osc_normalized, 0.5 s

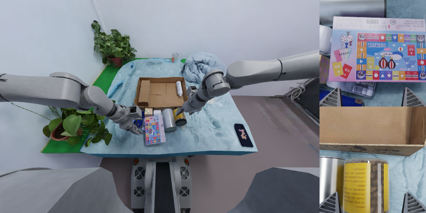R 390 -144 101, 20 11 -97, 12 -99 -9, 92. L 296 141 102, 12 -35 -93, -99 -12 -8, 89. Base. Head 0 54. Camera 51 26 647, 59 -1 -80, 0 -100 1

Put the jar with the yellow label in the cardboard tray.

[0.022, 0.003, -0.263, -0.002, 0.005, 0.006, -0.55, 0.000, 0.000, 0.000, 0.000, 0.000, 0.000, -0.48, 0.000, 0.000, 0.000, 0.000, 0.000]
